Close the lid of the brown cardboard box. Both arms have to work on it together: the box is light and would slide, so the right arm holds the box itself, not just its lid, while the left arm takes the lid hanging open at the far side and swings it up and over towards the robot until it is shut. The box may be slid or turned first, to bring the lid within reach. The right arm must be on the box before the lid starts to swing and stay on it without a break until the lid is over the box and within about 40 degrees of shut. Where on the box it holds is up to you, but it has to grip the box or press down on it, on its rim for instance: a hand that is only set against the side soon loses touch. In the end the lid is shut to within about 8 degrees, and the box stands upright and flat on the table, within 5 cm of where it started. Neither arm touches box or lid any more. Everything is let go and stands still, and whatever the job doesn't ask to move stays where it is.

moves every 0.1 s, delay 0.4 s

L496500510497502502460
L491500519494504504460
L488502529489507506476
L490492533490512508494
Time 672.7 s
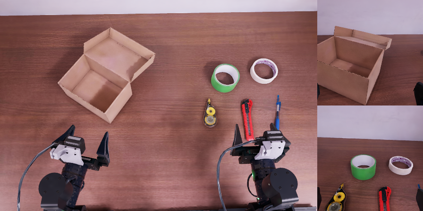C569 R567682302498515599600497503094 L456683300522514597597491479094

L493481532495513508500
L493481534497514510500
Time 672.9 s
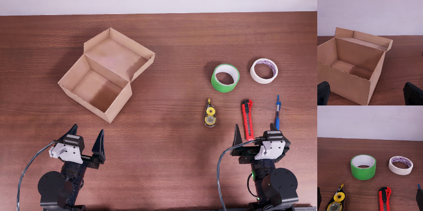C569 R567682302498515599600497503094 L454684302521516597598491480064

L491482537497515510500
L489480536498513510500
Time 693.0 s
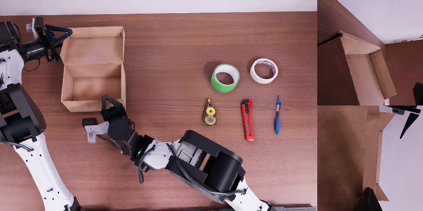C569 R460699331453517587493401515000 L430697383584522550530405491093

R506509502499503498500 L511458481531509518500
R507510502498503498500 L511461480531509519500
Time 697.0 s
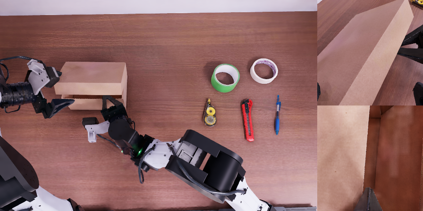C569 R460699332453516587493401515000 L437682331571558540548502412093

R498484501504500507500 L504500507
R494487495503499506500 L504500505
R489489490503498504500 L504501503
R485489484502497503500 L503501501
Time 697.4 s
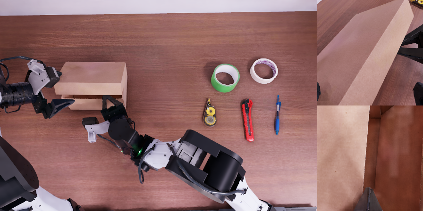C569 R460699332453516587493401515000 L437682331571558540548502412093

R481489478502497503500 L504502500
R479488474502496503500 L504504498498501500500
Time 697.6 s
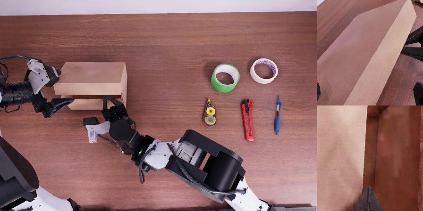C569 R461699332453515587494401514000 L436682332570558541549503413093

R475488470502494503500 L504506496
R483487470502494503500 L504513491498501502500
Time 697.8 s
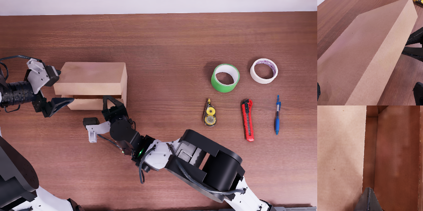C569 R461699332453515587495401514000 L436682332570558542549503413093

R492486472502494504500 L503519487498501503500
R500482472501494504500 L503523486498501504500
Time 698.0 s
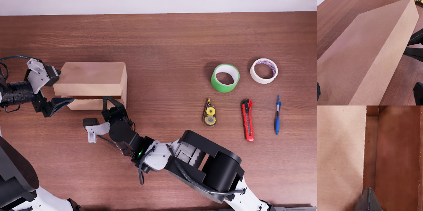C569 R461699331454515588495401514000 L436683332570558542549503413093

R505479476501494503500 L503524488498501504500
R505476483502496504500 L502518491499501503500
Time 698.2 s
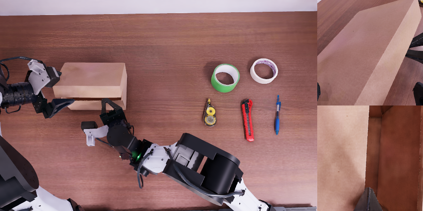C569 R460699329455515588494401513000 L436684331570558541549502413093

R503472487502497505500 L501522491496501502500
R500465489503498506500 L500523493496501502500
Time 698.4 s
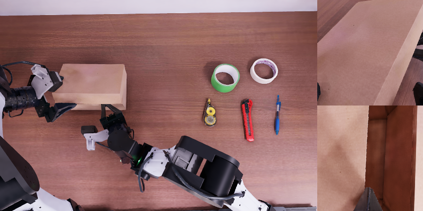C569 R460700325453514587494401513000 L437687329570560540549501413093

R495451492505498510500 L499519496
R492442493506498513500 L499517496
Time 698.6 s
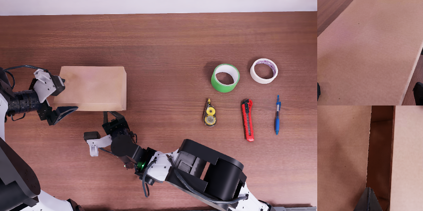C569 R462701321451516586492401514000 L438689328569560541548504413093

R490442494506498513500 L499514497
R490445494506498513500 L500514499
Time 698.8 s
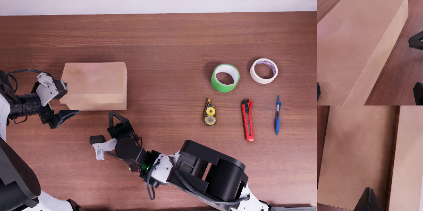C569 R465705320452521585487402517000 L438692326568561540548503413093

R490447493506498512500 L500515499
R491446493506498512500 L501516498497501499500
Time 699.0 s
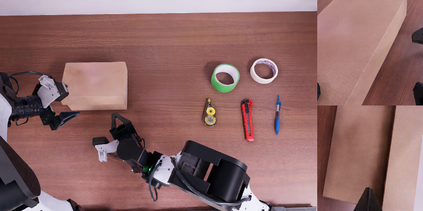C569 R467705319452522585485403517000 L438694326567562540548504412093

R490445494506498513500 L501517498496501499500
R489446495506498513500 L500515499497501499500
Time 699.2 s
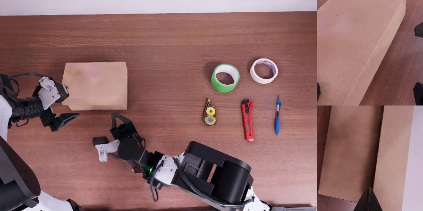C569 R468704319452522585486402517000 L438695325567563540548504412093

R488449495505498512500 L501514499497501499500
R488452495505497512500 L501512499497500499500
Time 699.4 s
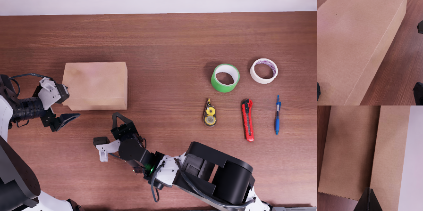C569 R468703319452522585486402517000 L438696325567563540548505412093

R487451495506497512500 L501511499497500498500
R486451495506497513500 L501510499496500498500
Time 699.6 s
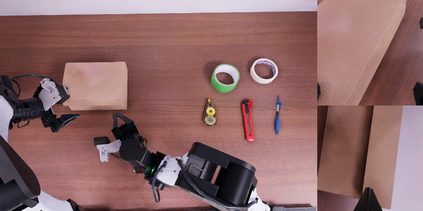C569 R469702318452521585487402517000 L437697325567563540548505412093

R486450495506497513500 L501509499496500498500
R488454497505498512500 L501508500497500498500
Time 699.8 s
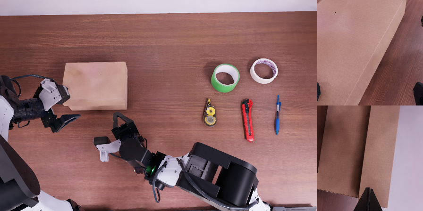C569 R469702318453522585486402517000 L437697325566563540548505412093

R489465496504498509500 L501505500
R490478497503498506500
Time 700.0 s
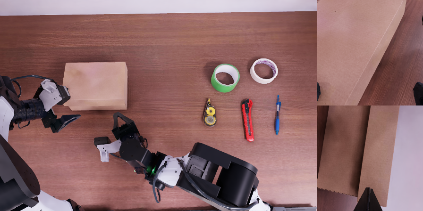C569 R469701318453522585486402517000 L437698325566563540548505412093

R493490498501499503500
R496496500
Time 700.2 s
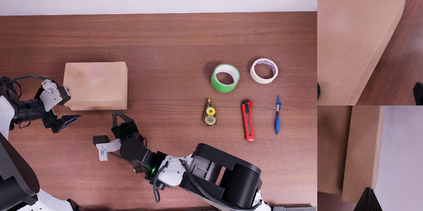C569 R469697318452518586490402515000 L437699325567563539548503412093

R498498500
hold
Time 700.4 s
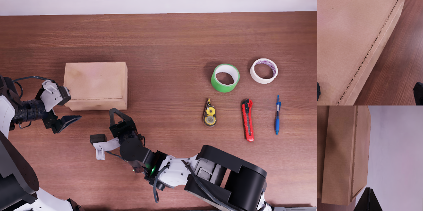C569 R467691318450514586495401513000 L438700325567563539548502412093

hold
hold
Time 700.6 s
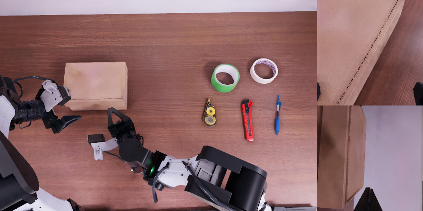C569 R466690318450512586496401512000 L438700325567563539548502412093

R500492500500500500540 L503494503503500497500
R500483500500500500540 L506488506506500493500
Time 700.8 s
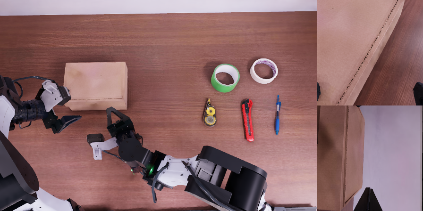C569 R466689318450512586497401512000 L438700325567563539548502412093

R499473500501500501540 L509481510510501490500
R499468500501500502540 L511476512512501487500
R499476500501500501540 L503466505510496490500
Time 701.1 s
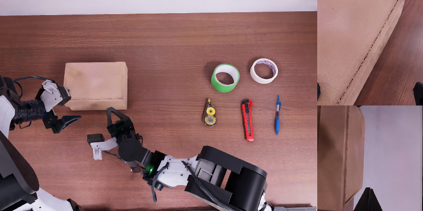C569 R466690318450513585496401512008 L438700325567563539548502412093

R500485500500500501526 L496460499507492493500
R500493500500500500510 L491457495506490496500
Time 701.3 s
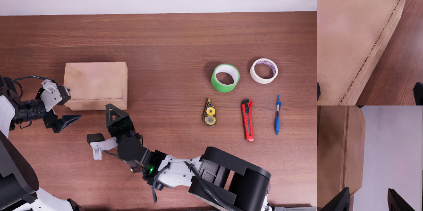C569 R466687318450514585495401513043 L438699325569561540548503412093

L493463496506493498500
L494470494504494499500
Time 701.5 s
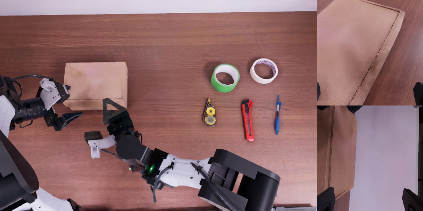C569 R466682318450512585496401512075 L439697327572555542548504413093

L494476492502494499500
L492474492503494500500
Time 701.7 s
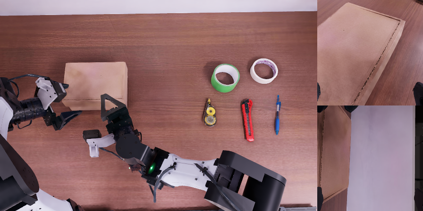C569 R466679318449512585497401512091 L438693327572552546552503415093

L493475492504495500500
L495478493503496500500
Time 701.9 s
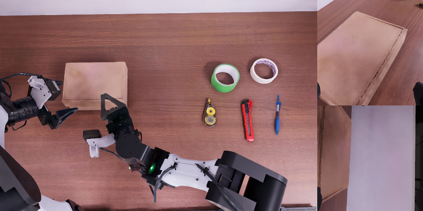C569 R466679318449512585496401512092 L437688327570550550556505417093

L495480494503496501500
L496479495504496501500
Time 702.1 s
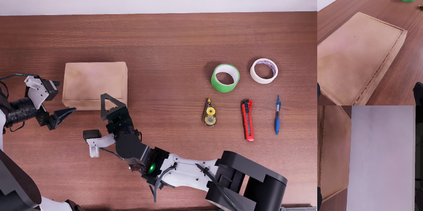C569 R466679318449512585496401512092 L435686326569550552558504419093

L495479495504496501500
L496480494504497501500
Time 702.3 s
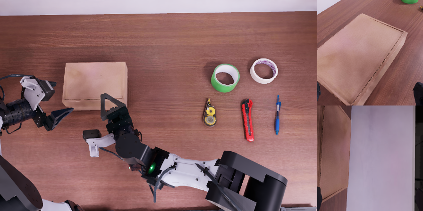C569 R466679318449512585497401512092 L434684325568550554560504420093

L497482495503498501500
L499484497504499501500
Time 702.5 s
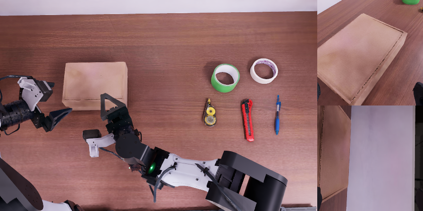C569 R466679318449512585497401512092 L433683324567550555562503421093

L499484499505499502500
L499484499505499502500
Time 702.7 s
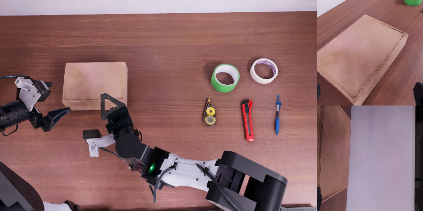C569 R466679318449512585497401512092 L432682324566550556563504423093

L499484499505499502500
L499484499505499502500
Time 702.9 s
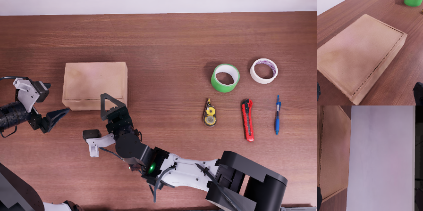C569 R466679318449512585497401512092 L432682323566550556564502423093

L500487500504500502500
L500492500
